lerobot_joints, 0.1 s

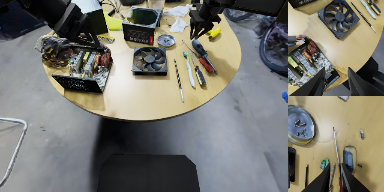R joints -85 27 99 -62 -102 -19 70, 704 -184 63, 6 12 -99, 24 -97 -10, 20. L joints 77 -56 -73 114 97 13 -69, 522 169 178, 17 -45 -88, -68 -69 23, 39. Torso joints 120. Base. Camera 219 25 407, 50 0 -87, 0 -100 0
{"right_j1.pos": -84.7, "right_j2.pos": 27.1, "right_j3.pos": 99.3, "right_j4.pos": -62.1, "right_j5.pos": -102.1, "right_j6.pos": -19.5, "right_j7.pos": 69.7, "right_grip.pos": 20, "left_j1.pos": 76.5, "left_j2.pos": -55.9, "left_j3.pos": -73.2, "left_j4.pos": 113.7, "left_j5.pos": 97.0, "left_j6.pos": 13.2, "left_j7.pos": -69.4, "left_grip.pos": 39, "t1.pos": 120.0, "forward.pos": 0.0, "left.pos": 0.0, "turn_left.pos": 0.0}

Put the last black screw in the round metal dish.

{"right_j1.pos": -86.0, "right_j2.pos": 29.5, "right_j3.pos": 100.9, "right_j4.pos": -63.3, "right_j5.pos": -100.9, "right_j6.pos": -17.9, "right_j7.pos": 71.8, "right_grip.pos": 21, "left_j1.pos": 76.5, "left_j2.pos": -55.9, "left_j3.pos": -73.2, "left_j4.pos": 113.7, "left_j5.pos": 97.0, "left_j6.pos": 13.2, "left_j7.pos": -69.4, "left_grip.pos": 40, "t1.pos": 120.0, "forward.pos": 0.0, "left.pos": 0.0, "turn_left.pos": 0.0}
